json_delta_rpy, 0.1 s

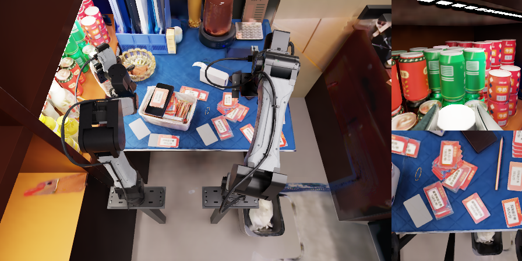R 268 -221 298, 45 0 -89, -2 -100 -1, 98. L 448 321 270, 67 72 17, 74 -68 -2, 30. Camera -174 -39 869, 47 -1 -88, 0 -100 1

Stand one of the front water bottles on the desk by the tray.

{"left": {"position": {"x": 7.4, "y": -5.2, "z": -7.0}, "rotation": {"roll": 0.1, "pitch": -0.2, "yaw": -1.4}, "grip": 0.00}}
